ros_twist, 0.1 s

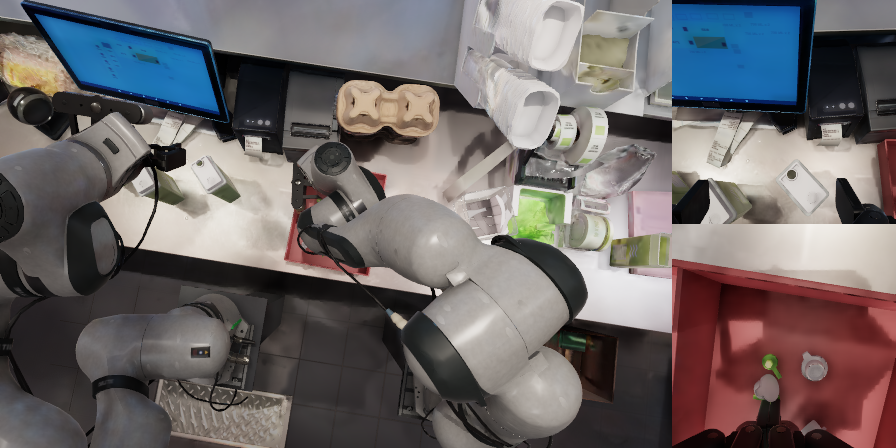R 362 51 19, -5 0 -100, 99 12 -5, 4. L 348 366 395, 46 2 -89, 0 -100 -3, 89. Camera 183 15 1104, 11 2 -99, 16 -99 0

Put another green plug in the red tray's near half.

right_twist: {linear: {x: -0.007, y: -0.014, z: 0.181}, angular: {x: 0.00, y: 0.00, z: 0.00}}
right_gripper: {position: 0.000}
left_twist: {linear: {x: 0.000, y: 0.000, z: 0.000}, angular: {x: 0.00, y: 0.00, z: 0.00}}
left_gripper: {position: 0.089}
